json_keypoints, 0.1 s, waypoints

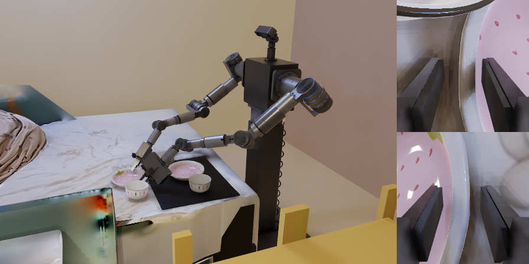R 767 -126 30, 65 29 -70, -26 -79 -56, 24. L 751 43 28, 65 -22 -73, 43 -68 59, 24. Camera 1038 1674 905, -32 -88 -34, -94 35 0
{"right": {"points": [688.7, -160.5, 114.4, 772.6, -108.7, 42.5, 761.3, -143.4, 17.9]}, "left": {"points": [672.9, 69.6, 115.3, 760.0, 28.0, 40.6, 741.2, 57.8, 14.9]}}

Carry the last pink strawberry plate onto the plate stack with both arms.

{"right": {"points": [688.6, -160.3, 114.3, 772.1, -110.0, 41.5, 761.9, -141.5, 19.0]}, "left": {"points": [672.0, 69.4, 116.3, 757.8, 28.4, 40.5, 741.0, 55.5, 17.2]}}
